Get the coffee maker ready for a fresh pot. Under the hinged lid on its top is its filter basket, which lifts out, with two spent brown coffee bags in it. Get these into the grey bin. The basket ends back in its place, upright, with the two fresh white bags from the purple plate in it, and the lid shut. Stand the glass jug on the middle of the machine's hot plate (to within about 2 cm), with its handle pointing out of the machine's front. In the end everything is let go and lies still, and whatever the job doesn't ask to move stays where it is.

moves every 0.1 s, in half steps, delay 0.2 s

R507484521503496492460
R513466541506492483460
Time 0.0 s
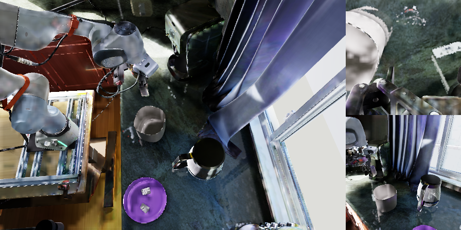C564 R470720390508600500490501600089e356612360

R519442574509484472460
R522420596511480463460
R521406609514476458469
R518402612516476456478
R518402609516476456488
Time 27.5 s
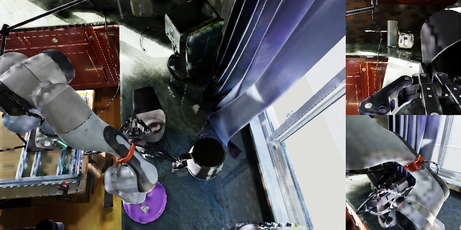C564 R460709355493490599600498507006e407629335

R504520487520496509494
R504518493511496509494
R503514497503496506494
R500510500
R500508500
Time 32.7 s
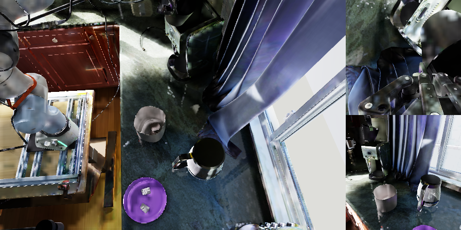C564 R502645423526595517544473586006e379614364

R551508557477492480494
R549528564479492482495
R551544562479492482494
R545546551480494483494
R534568540487494490495
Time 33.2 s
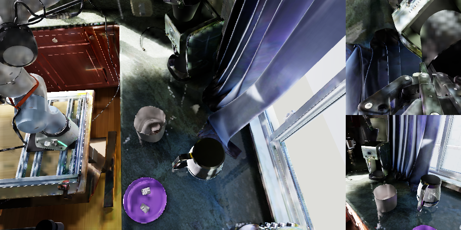C564 R509646434538592503537482591006e386617369

R523582526493496496495
R516586510
R507596501
R503598497
R499592493
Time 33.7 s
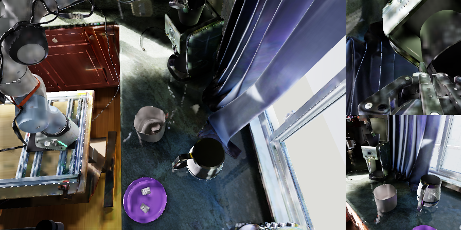C564 R514657441543590498534486593006e390618372

R497584489
R497572486
R496562484
R496548484
R494542486
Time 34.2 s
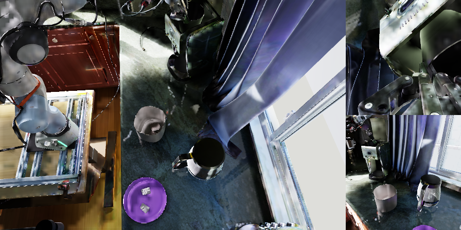C564 R515671442543590498534486593006e390618372

R494536486
R494532486
R494532486
R496524484
R496524484
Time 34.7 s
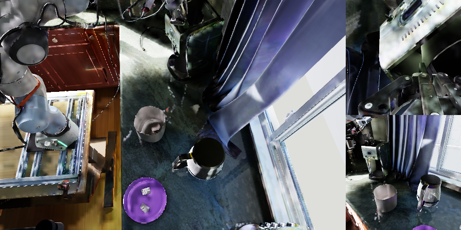C564 R515677442543590498534486593006e390618372

R496526484
R494526486
R494522486
R494516486
R496512487
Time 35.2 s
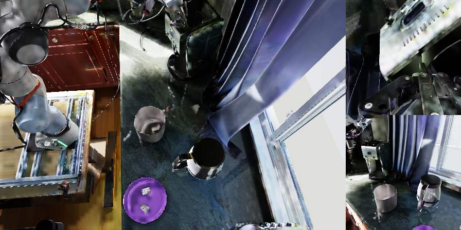C564 R515680442543590497534486593006e390618372

R497510486
R496508487
R494508489
R494506491
R496506493
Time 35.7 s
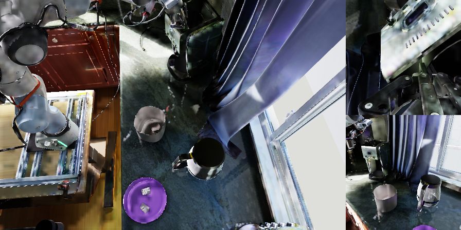C564 R515681441544590498534486593006e390618372

R497506497
R499506499
R500506500
R500506500
R500506500
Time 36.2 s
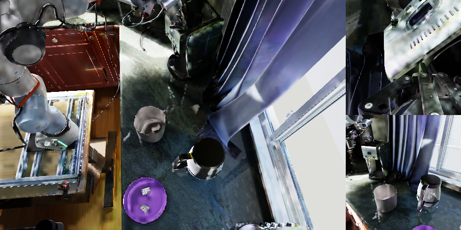C564 R515681440544590497534486593006e389618371

R500506500
R500506500
R500506500
R500506500
R500504500
R500504500
R500504500501500501516
R499504501501500501516
R499502501501500501514
R500496503501500501505
R497496497
R497496497
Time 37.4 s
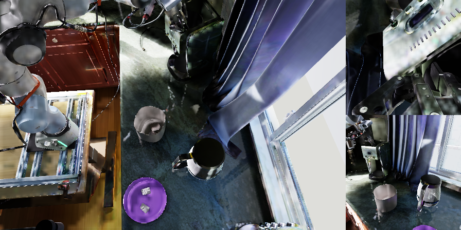C564 R515682441544590498533486593021e389618371

R497496497
R499496499
R499496499
R499496499
R497496500
R484470499
R472444500
R453422484
R436406470500498500500
R432430446499494501500
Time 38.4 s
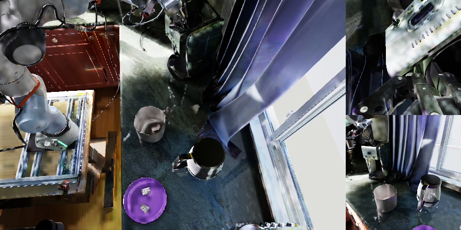C564 R514680440543590497534487593021e388617371

R440458428500490503500
R452486415501488501500
R469500429501492499500
R475508432503490497500
R478512435503490497500
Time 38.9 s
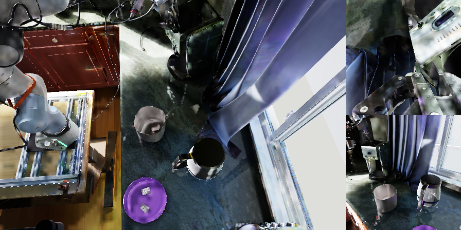C564 R504671428538593497532490594021e377614366

R478516429504488496500
R485508442504490493500
R485510439504490493520
R483512438503488494520
R483516429503486494517
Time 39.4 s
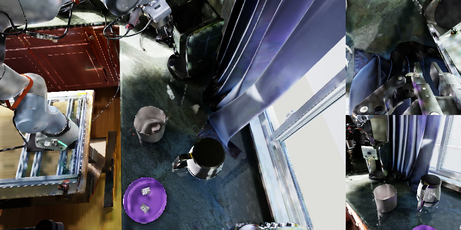C564 R499676415533594497529493596021e370612362

R490510445504490493508
R490510442504490493500
R489512441504488493500
R488516431503488494500
R493510445504490493500
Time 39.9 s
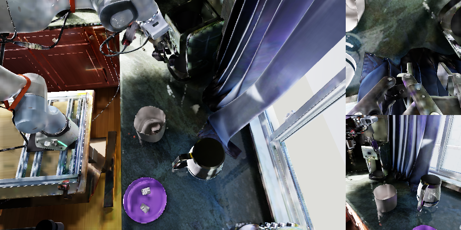C564 R495681402529596498524495597041e364612359

R493510442503490492500
R493512439503490492500
R493516431501488493500
R496510445503490492500
R497512443503490492500
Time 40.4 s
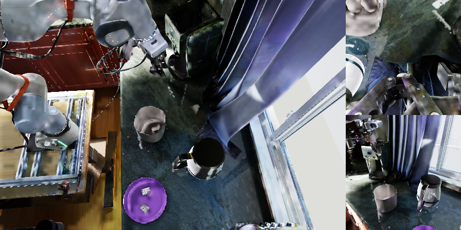C564 R491688387525597499518496598041e359612356

R496514439503490492500
R495518429501488493500
R500510443503492492500
R502510442503492492500
R502512439501490493500
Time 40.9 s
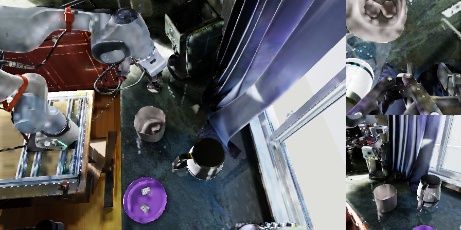C564 R488693374522598501513497599041e356612354

R500518429501488493500
R505512442500490492500
R505514439500492492500
R503516438500490492500
R503520429500490492500
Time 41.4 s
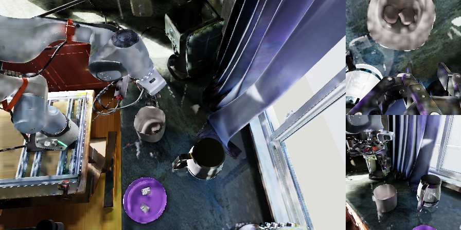C564 R485700360517599502508497600041e355612351

R507512442499492490500
R509514438499492490500
R509516435497490492500
R509522424499490493500
R513518436497492492500
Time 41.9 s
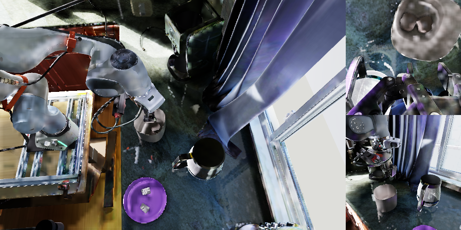C564 R481706347514599503503497600041e355612350

R516522434497492492500
R517524429496492493500
R516530419496490496500
R520522432496492493500
R522524428494492494500
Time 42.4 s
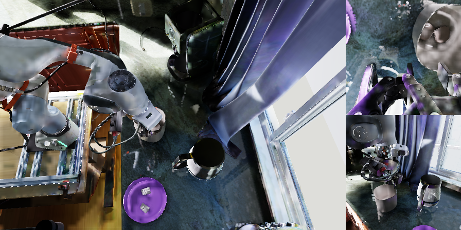C564 R477712335511599504497496600041e356612349

R520526424494492494500
R517530415494490494500
R523522427494492494500
R523522424494492494500
R524524420494492494500
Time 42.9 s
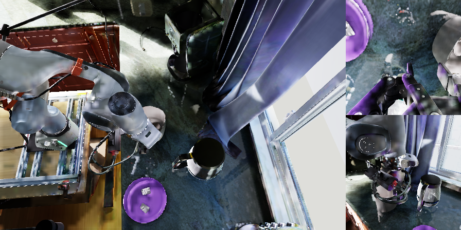C564 R475718323507600504493496600041e359612348

R523528410493492496500
R527520422492494494500
R529524418492492494500
R529526415492492494500
R524532405492490497500
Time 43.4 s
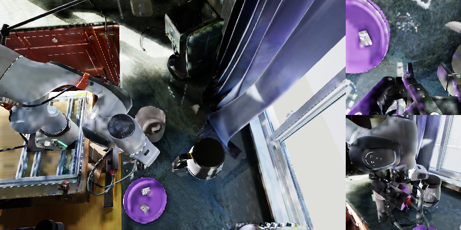C564 R471726310503600505487496599041e366612346

R526524415490492496500
R526530415490492496500
R529532418490492496500
R529534421490492496500
R529530424490494496500
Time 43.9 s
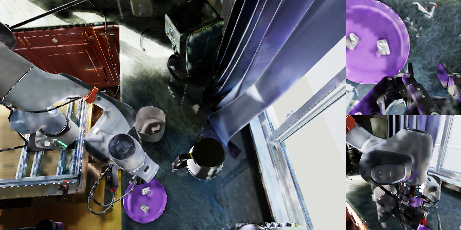C564 R469733298500600505482495598041e374613346

R530522436490494496500
R531518446489496494500
R533516453489496494500
R533514459490496493500
R531512461490496493500
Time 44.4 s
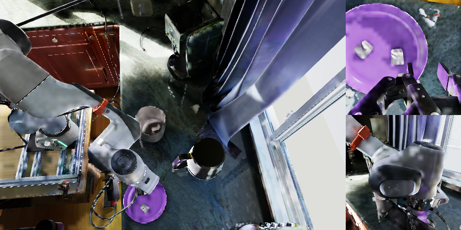C564 R467739290498600505479495598041e382615345

R531510461490496493500
R531508461490496493500
R533508462490498493500
R531506463490498493500
R531500466490498493500
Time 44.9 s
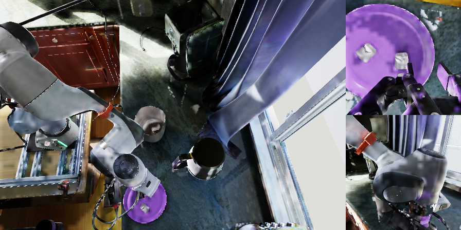C564 R467743288497600505477495597041e385616345

R531496469489498491500
R533492470489498491500
R533492473490500490500
R531490475492500491500
R531490475492500491500
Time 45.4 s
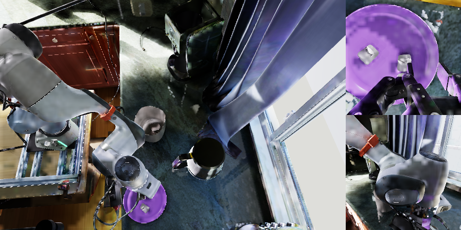C564 R467745287496600504477495597041e388617345

R526492477493498493500
R517496486494500497500
R509500492
R503502497
hold
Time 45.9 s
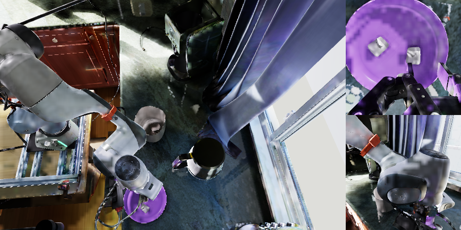C564 R471743284499600501476499597041e388617345

hold
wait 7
R501522499
R501540493500500497500
R504548490
R501556490
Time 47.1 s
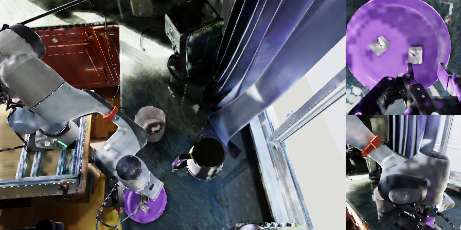C564 R471744283499600500477500597041e390618345

R499552493
R499546493
R499538496
R499532496
R499522496
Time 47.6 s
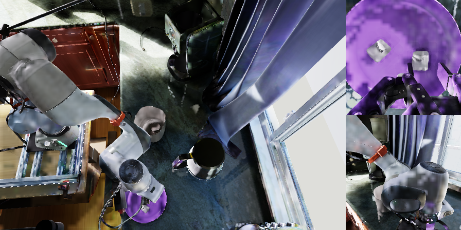C564 R472753282500600500478500598041e396620345

R499520496
R499520499
R499524499
R499522499
R497516497
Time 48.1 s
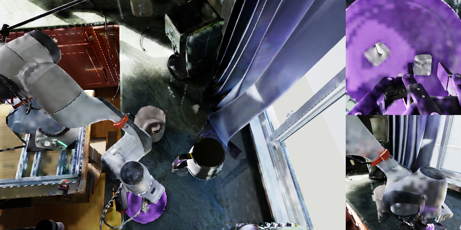C564 R472756282500600500478500598041e398621345

R497512497
R497506497
R499504499
R499504499
R499504499
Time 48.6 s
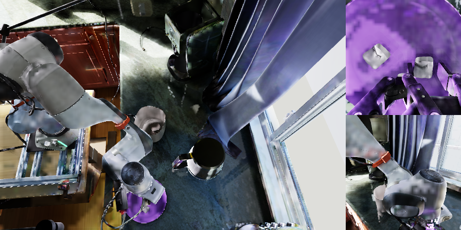C564 R472758282500600500478500598041e400622344

R497504500
R497504500
hold
hold
hold
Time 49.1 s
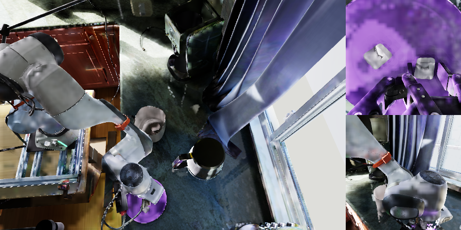C564 R472758282500600500476500597041e400622344

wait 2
R500498500500500500460
R500498500500500500460
R500498500500500500463
R500498500500500500472
R500500500500500500475
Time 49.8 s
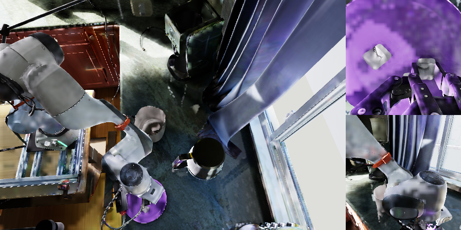C564 R472759282500600500476500597027e400622344

R500500500500500500475
R500500500500500500475
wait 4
R500472503
R500444503
R506408525500502500490
R507380550501506501490
R511370588503508500490
R514372613504510499490
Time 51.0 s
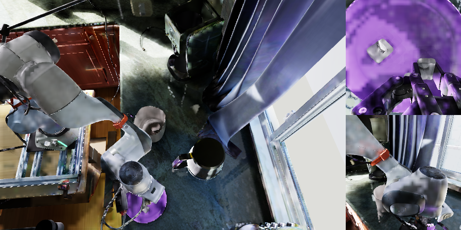C564 R473753282501600499476501597025e396620345

R512386632504512499490
R506400640506512500490
R501420629504512501490
R498436612501510501490
R495446595500510503490
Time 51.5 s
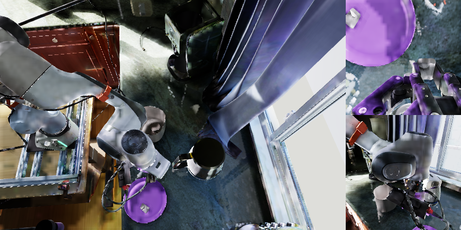C564 R480732302504600502480499598025e380614347

R490462566500510503490
R491462565500510503490
R494462568500510503490
R497456579500508503490
R494462565499506504490
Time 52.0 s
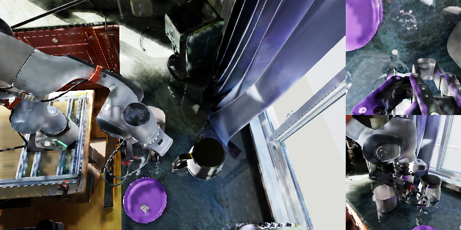C564 R483724319506600503484498599025e372613349

R495460566499508504490
R497458568499508504490
R501454575499510504490
R500460559499508504490
R503458562497508503490
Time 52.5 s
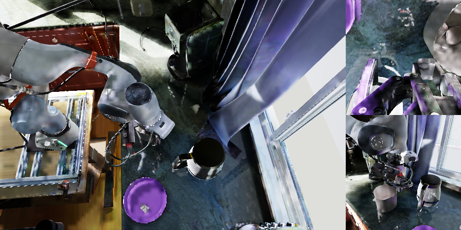C564 R485718333507600505487496599025e368612350

R503456565497510503490
R505450574499510504490
R503458559499508504490
R501456561499508504490
R503456565499510504490
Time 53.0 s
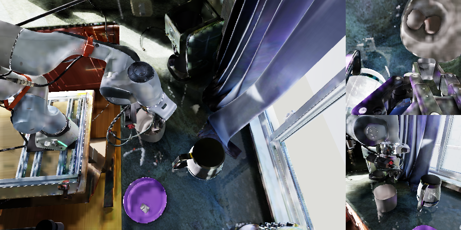C564 R487711346508600505490496599025e366612351

R504452575499510504490
R503458562499510504490
R501458564499510504490
R503456565499510504490
R504450575500510503490
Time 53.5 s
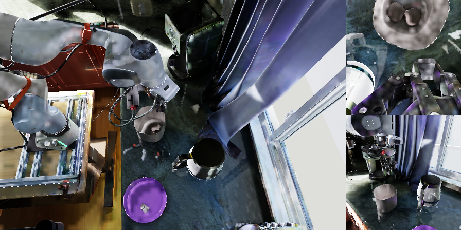C564 R490704359509599505492496600025e366612353

R501458561500510503490
R501458564501510504490
R501456566500510506490
R502450576501510504490
R504460564500510506490
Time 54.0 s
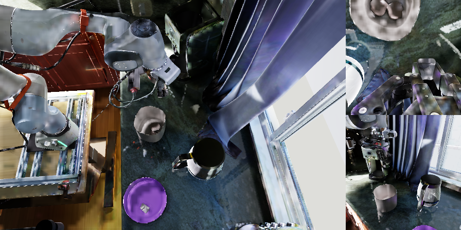C564 R492697371511599505495495600025e366612354

R507452581501512504490
R511442599501512504490
R514440605501512504490
R515442603500512506490
R517450593500512506490
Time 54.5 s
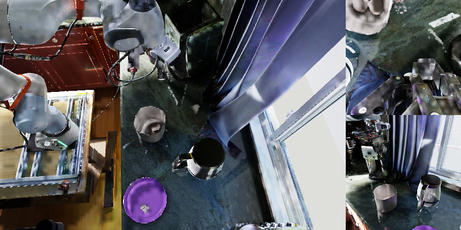C564 R493687387513599506498494600025e366612356

R515466564499512507490
R520470562499512507490
R521470567499512507490
R524466578500512506490
R518472564499510504490
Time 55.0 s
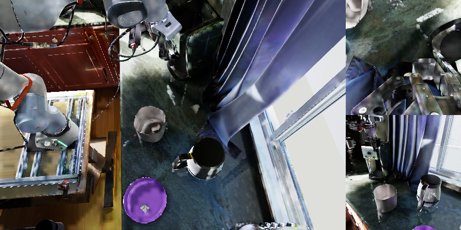C564 R495678403514599507502492600025e371612359

R521474567497510506490
R525474568497510506490
R532470578497512506490
R529478561496510504490
R535482564496510504490
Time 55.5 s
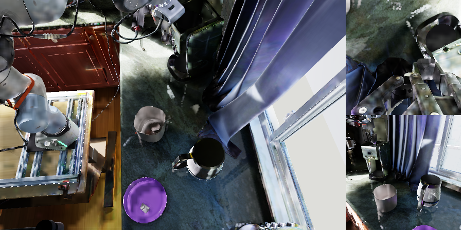C564 R498672416514599509505490599025e377613363

R539482565494512503490
R544480572494512503490
R538486558493512504490
R542492562493512504490
R548494565493512501490
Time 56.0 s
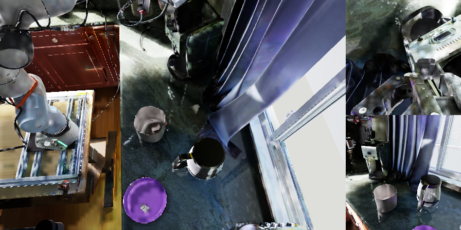C564 R503667430515598511508488599025e386616368

R553496574493512501490
R545498560493512501490
R548514560493512501490
R551526560493512501490
R553536565493512501490
